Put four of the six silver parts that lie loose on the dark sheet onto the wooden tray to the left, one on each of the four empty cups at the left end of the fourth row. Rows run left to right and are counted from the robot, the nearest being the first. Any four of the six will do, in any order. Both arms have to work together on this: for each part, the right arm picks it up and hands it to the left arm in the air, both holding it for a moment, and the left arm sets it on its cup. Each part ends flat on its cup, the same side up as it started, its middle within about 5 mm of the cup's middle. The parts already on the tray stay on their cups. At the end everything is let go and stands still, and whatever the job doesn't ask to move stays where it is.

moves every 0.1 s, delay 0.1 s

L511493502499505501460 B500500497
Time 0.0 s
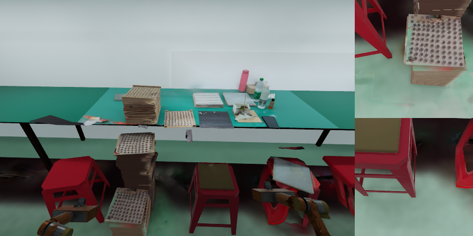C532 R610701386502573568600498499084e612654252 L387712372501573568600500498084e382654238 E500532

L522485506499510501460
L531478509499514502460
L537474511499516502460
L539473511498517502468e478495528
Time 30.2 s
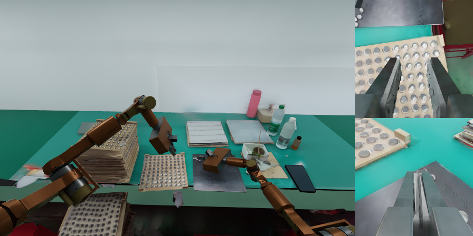C533 R528677422428542555561500579000e598638300 L494644395546588495491499400017e413600332 E500532

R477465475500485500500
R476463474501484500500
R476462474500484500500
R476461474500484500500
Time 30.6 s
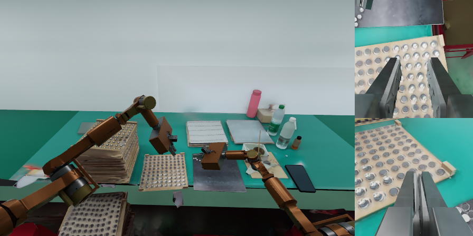C533 R518663411418542538542500591000e599637302 L494644395546588495491499400017e413600332 E500532

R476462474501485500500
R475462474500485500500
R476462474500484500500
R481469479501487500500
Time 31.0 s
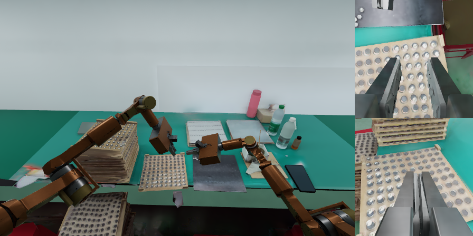C533 R508647400411543517519500598000e598632308 L494644395546588495491499400017e413600332 E500532

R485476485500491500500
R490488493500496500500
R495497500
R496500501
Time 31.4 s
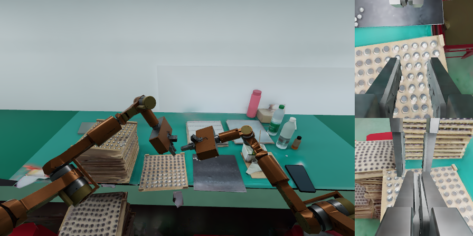C533 R502637395410542508508499600000e595628313 L494644395546588495491499400017e413600332 E500532

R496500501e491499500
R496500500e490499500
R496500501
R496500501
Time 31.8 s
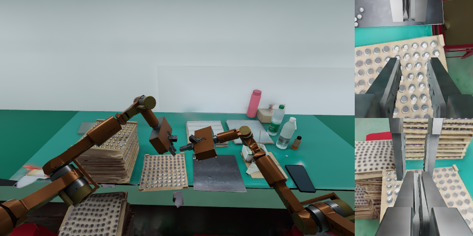C533 R500638395410542508508499600000e593628312 L494644395546588495491499400017e413600332 E500532

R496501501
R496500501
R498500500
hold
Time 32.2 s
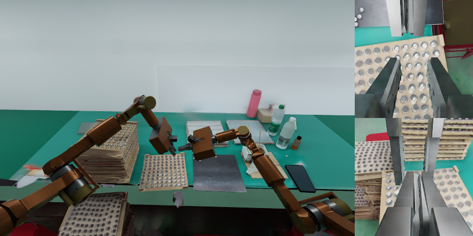C533 R499638395410542508508499600000e592628312 L494644395546588495491499400017e413600332 E500532

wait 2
R505498500500500500520
R511495499500500500520
R508496499500499500507
R508502503500502500500
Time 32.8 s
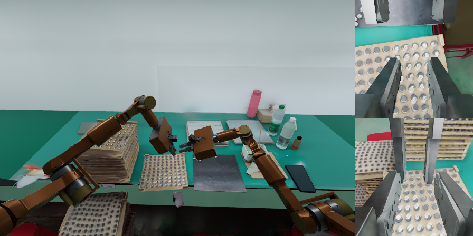C533 R500637395410542507508499600021e592628312 L494644395546588495491499400017e413600332 E500532

R510506505500504500500
R511508504500504500500
R511509504499504500500
R511509505499505500500
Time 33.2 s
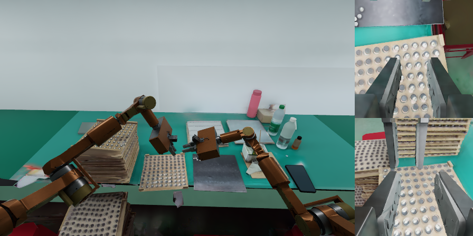C533 R504639397410542511512499599021e595630310 L494644395546588495491499400017e413600332 E500532

R511508505500505500500
R511508505500504500500
R509506504500503500500e498505494
R508507504500503500500e497505493
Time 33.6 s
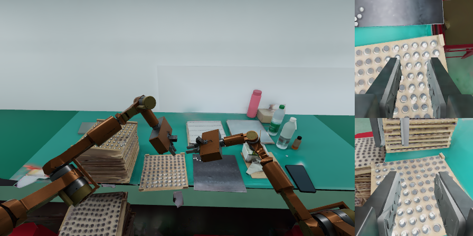C533 R510642399411542517519500598021e597632308 L494644395546588495491499400017e413600332 E500532

R509510505500504500500
R509511505500505500500
R509510505500505500500
R508510505500504500500
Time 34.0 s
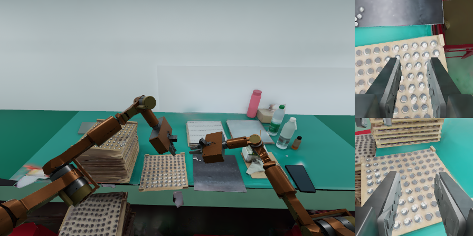C533 R513646401412542523525499597021e597634305 L494644395546588495491499400017e413600332 E500532

R508510505499504500500
R509510505499504500500
R508509505500504500500
R508509505500504500500
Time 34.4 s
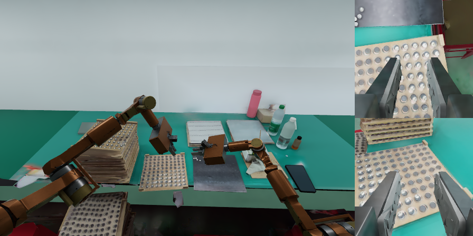C533 R516650403414542528531500595021e598636302 L494644395546588495491499400017e413600332 E500532

R508510505500504500500
R508511506500504500500
R508511506500504500500
R508510505500504500500
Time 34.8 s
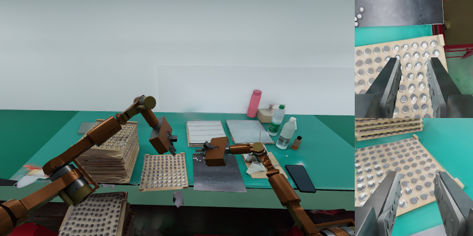C533 R520653406416542534537499593021e599638300 L494644395546588495491499400017e413600332 E500532

R508510505500504500500
R508511506500504499500
R507510505500504499500
R506509505500504500500
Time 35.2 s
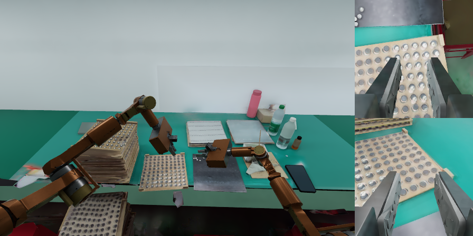C533 R523657409418542539543499590021e600639298 L494644395546588495491499400017e413600332 E500532

R507510505500504500500
R507511506500504500500
R507511506500504500500
R507511506499504500500
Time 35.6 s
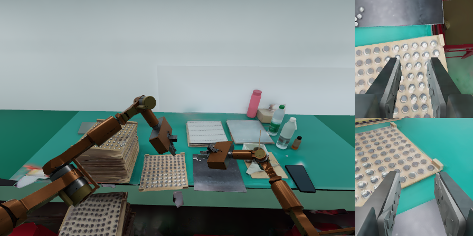C533 R527661411421542544548498588021e600640296 L494644395546588495491499400017e413600332 E500532

R507511505499504500500
R507511505500504500500
R506510505500504500500
R505510506500504500500
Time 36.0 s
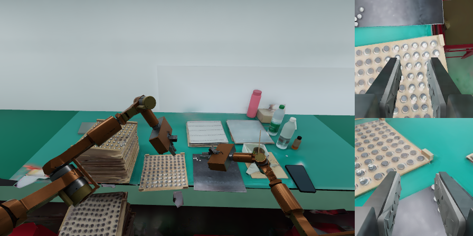C533 R530665414423542548553499585021e600641295 L494644395546588495491499400017e413600332 E500532

R504511506500504500500
R503511506500504500500
R503509505500503500500
R503508504500503500500
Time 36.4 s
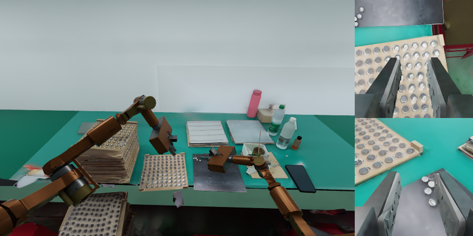C533 R532670416427542553558499581021e599642294 L494644395546588495491499400017e413600332 E500532

R503508504500503500500
R502507504500502500500
R502506504500502500500
R502505503500502500500
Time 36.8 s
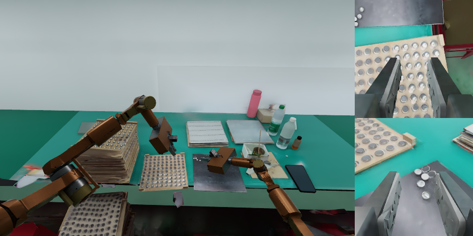C533 R533674418429542556562499579021e598642294 L494644395546588495491499400017e413600332 E500532

R501505502500502500500
R501505502
R501504502500502500500
R502503503
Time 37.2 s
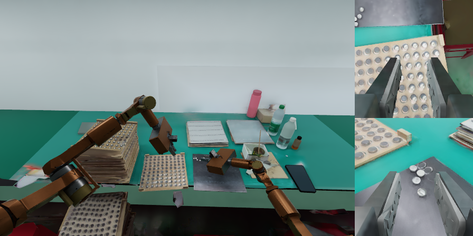C533 R533675419430542558563499577021e598642293 L494644395546588495491499400017e413600332 E500532

R501502502
R499503501
R498503501
R498503502
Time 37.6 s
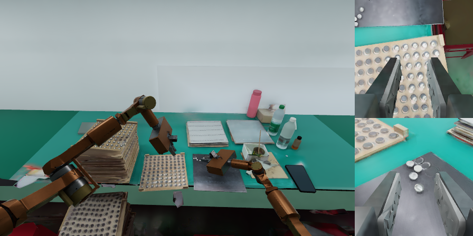C533 R534678420431543559565499576021e597642293 L494644395546588495491499400017e413600332 E500532

R498503502
R498503502
R498503502
R498503502
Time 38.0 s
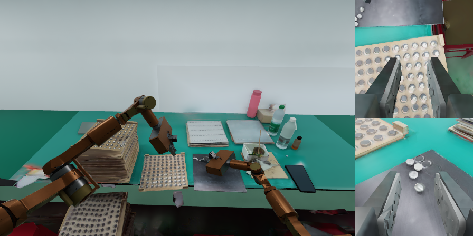C533 R533679420431543559565499576021e596642294 L494644395546588495491499400017e413600332 E500532

R498503502
R499502501
hold
hold
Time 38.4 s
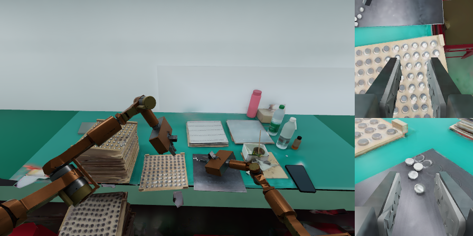C533 R532680421431543559565499576021e596641295 L494644395546588495491499400017e413600332 E500532

hold
hold
R499502501500500500493
R498503502500500500493
R498502503
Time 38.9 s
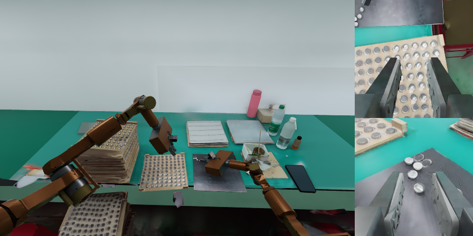C533 R532681421431543559565499576016e595641295 L494644395546588495491499400017e413600332 E500532

R498502503
R497502502
R497503502
R498503503
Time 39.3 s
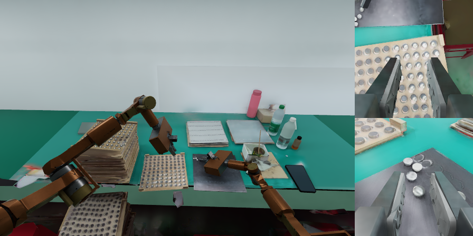C533 R531682422431543559565499576015e595640297 L494644395546588495491499400017e413600332 E500532

R498502503
R498502503
R499502501
hold
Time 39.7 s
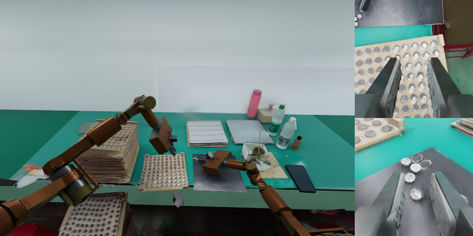C533 R530683424431543559565499576015e594639298 L494644395546588495491499400017e413600332 E500532

hold
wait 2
R499502501
R498503501
R498503501
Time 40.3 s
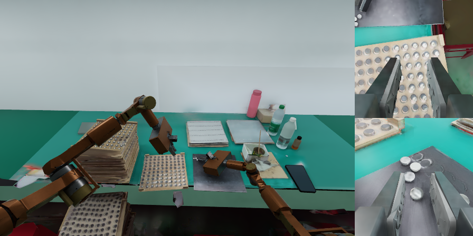C533 R530683424431543559565499576015e593639298 L494644395546588495491499400017e413600332 E500532

R499502501
R500502500
R500503500
R500502500
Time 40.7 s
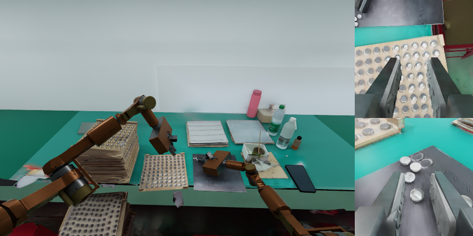C533 R530684424431542559565499576015e593638299 L494644395546588495491499400017e413600332 E500532

hold
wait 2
R507490492
R516478485
R509488490
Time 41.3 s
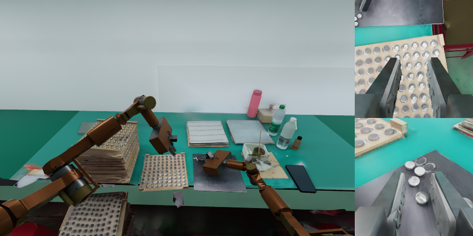C533 R530682423431542559565500576015e594639297 L494644395546588495491499400017e413600332 E500532

R502501499
R498503502
R498504501
R498503502
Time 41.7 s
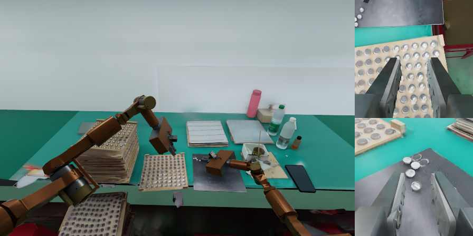C533 R533680421431543559565499576015e596641295 L494644395546588495491499400017e413600332 E500532

R498503502
R497503502
R498503502
hold
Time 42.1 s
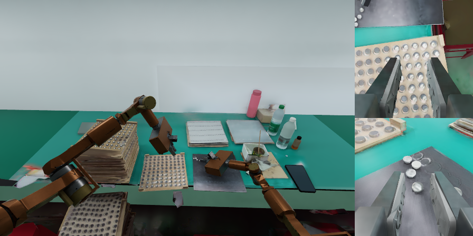C533 R532681422431543559565499576015e595641296 L494644395546588495491499400017e413600332 E500532

hold
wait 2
R499501501
R497502502
R497502502
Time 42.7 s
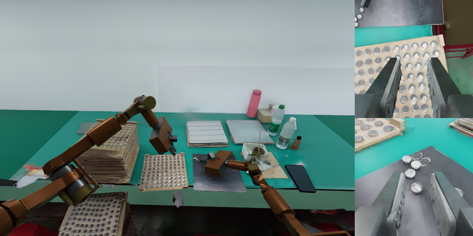C533 R532682422431543559565499576015e595640296 L494644395546588495491499400017e413600332 E500532

R497502502
R498502503
R498501502
hold
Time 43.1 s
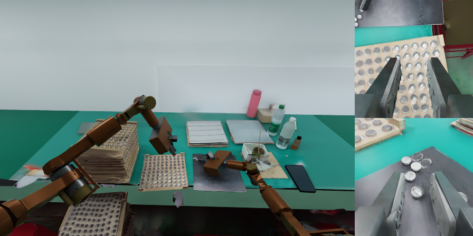C533 R531682423431543559565499576015e594639298 L494644395546588495491499400017e413600332 E500532

hold
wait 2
R499502501
R498503502
R498504502
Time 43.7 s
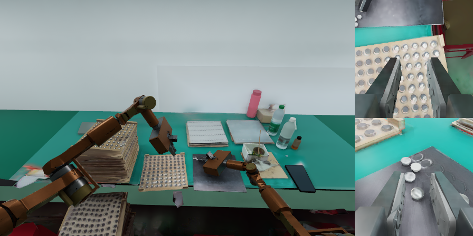C533 R530683424431543559565499576015e594639298 L494644395546588495491499400017e413600332 E500532

R499502501
R500502500
R500503500
hold
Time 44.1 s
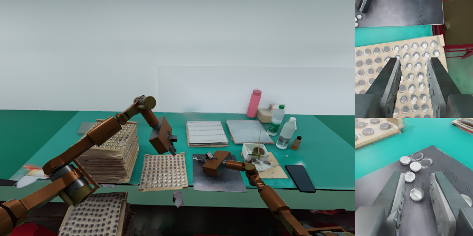C533 R530684424431543559565499576015e593638299 L494644395546588495491499400017e413600332 E500532

hold
hold
hold
R500500500500500500486
R500500500500500500486
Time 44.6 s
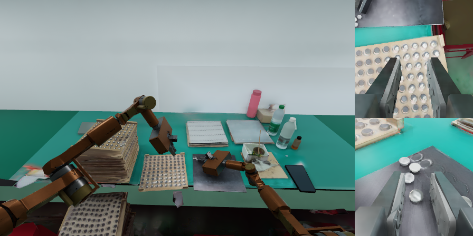C533 R530684424431542559565499576007e593638299 L494644395546588495491499400017e413600332 E500532

hold
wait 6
R500496500
R500491500
R500495499
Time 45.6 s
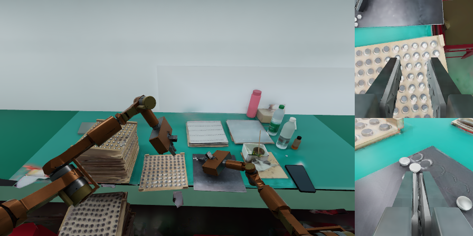C533 R529683424431543559565499576000e593638299 L494644395546588495491499400017e413600332 E500532

hold
hold
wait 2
R500493500
R500485500
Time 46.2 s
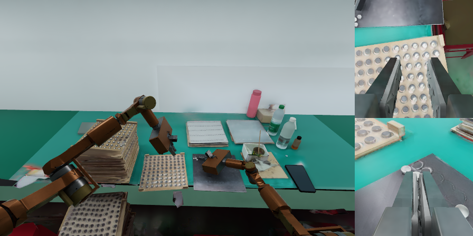C533 R529681424431542559565499576000e593638299 L494644395546588495491499400017e413600332 E500532

R493481493500496500500
R487479485500491500500
R482472479500487500500
R479466475500485500500
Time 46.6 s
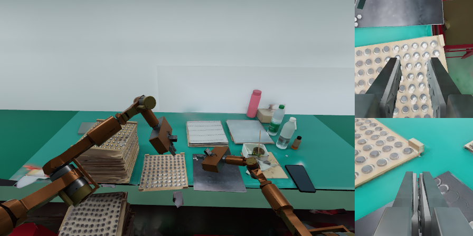C533 R526675420427543554559500580000e594639298 L494644395546588495491499400017e413600332 E500532

R477464475500485500500
R477464475500484500500
R477464475501484500500
R477464475501485500500
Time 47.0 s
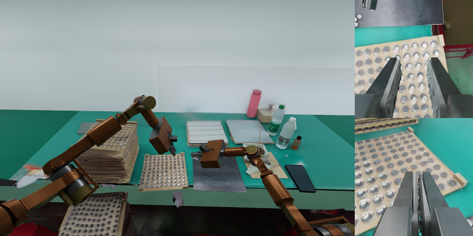C533 R515658408416543532536500593000e595636303 L494644395546588495491499400017e413600332 E500532

R477465475500485500500
R477464475500484500500
R482470480500487500500
R486477485500491500500
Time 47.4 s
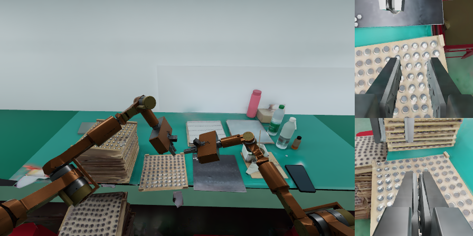C533 R506644398411543514516500599000e593631308 L494644395546588495491499400017e413600332 E500532

R491489493500495500500e490495504
R495498499e491498500
R495499500
R495500501
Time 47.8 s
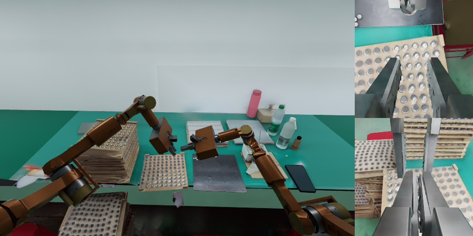C533 R501637395410543507507499600000e590628311 L494644395546588495491499400017e413600332 E500532

R496500501
R496501501
R496500501
R496500501
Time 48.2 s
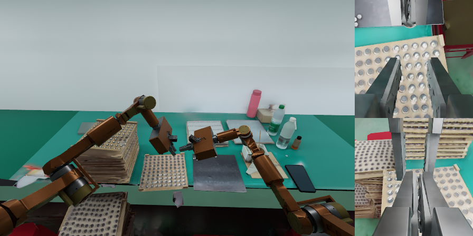C533 R500638395410543507507500600000e589628312 L494644395546588495491499400017e413600332 E500532

R496501501
R498500500
hold
hold
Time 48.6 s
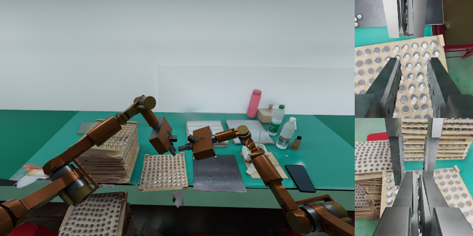C533 R499638396410543507507500600000e588627312 L494644395546588495491499400017e413600332 E500532

hold
R499502499 L500500500500500500492
R498502499 L500500500500500500492
R497502498
R497502498
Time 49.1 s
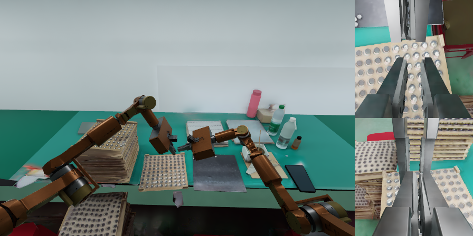C533 R498638395410543507507500600000e588627312 L494644395546588495491499400008e413600332 E500532

R497501498
hold
hold
hold
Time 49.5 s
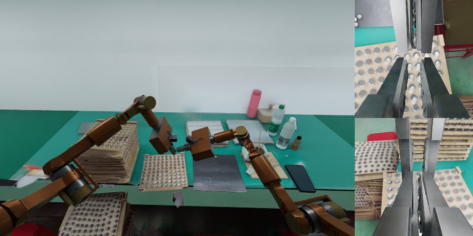C533 R497638395410543507507500600000e587628311 L494644395546588495491499400008e413600332 E500532

hold
R498501500
R497502500
R496501501
R497500501
R497501500
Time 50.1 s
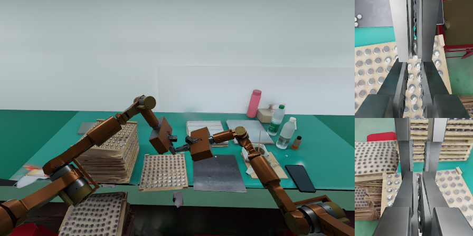C533 R496639395410543507508500600000e586628311 L494644395546588495491499400008e413600332 E500532

R496502500
R496502500
R498501500
hold
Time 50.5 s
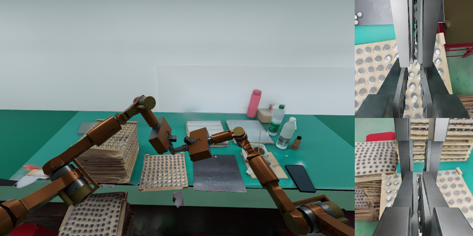C533 R495639395410542507508500600000e586627311 L494644395546589495491499400008e413600332 E500532

hold
hold
L500500500500500500493
L500500500500500500493
hold
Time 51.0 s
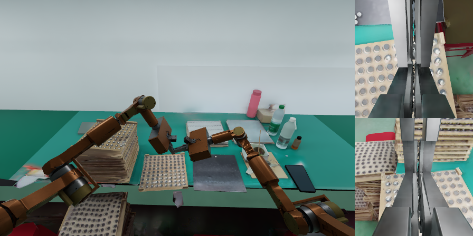C533 R495639395410543507508499600000e586627311 L493644395546589495491499400000e413600332 E500532

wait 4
R502500500
R503499500
R503498500
R503498500
R504498500
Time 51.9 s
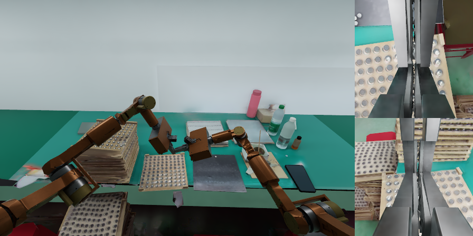C533 R495639395410543507508500600000e586627312 L494644395546588495491499400000e413600332 E500532

R503499500
hold
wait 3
R500500500500500500520
R500500500500500500520
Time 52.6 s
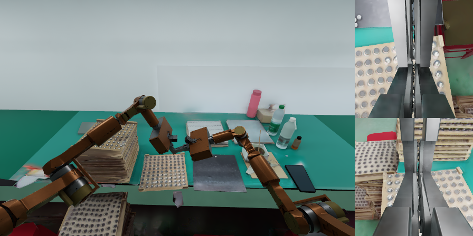C533 R496639395410543507507500600007e586627311 L494644395546588495491499400000e413600332 E500532

R500500500500501500506
hold
hold
hold
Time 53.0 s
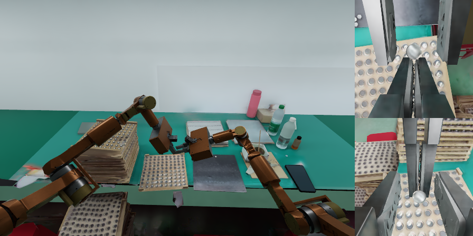C533 R496638395410543507507499600021e587628311 L494644395546588495491499400000e413600332 E500532

R506498499 L496502500
R511495499 L492504500
R509496500 L494503501
R508502503500502500500 L494505501500500501500
R510507505500504500500 L493507500501500503500
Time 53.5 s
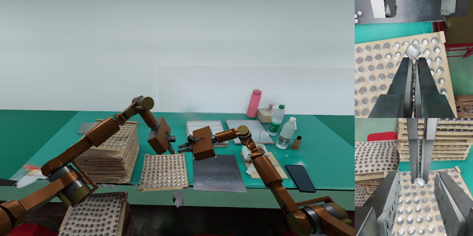C533 R499637394410543507508500600021e588628311 L492644395546588496491500400000e412601331 E500532

R511508505500504500500 L493507500501499504500
R510508505500504500500 L493507501500499503500
R510508506500504500500 L493508501500500503500
R510508505500505500500 L493508500501500503500
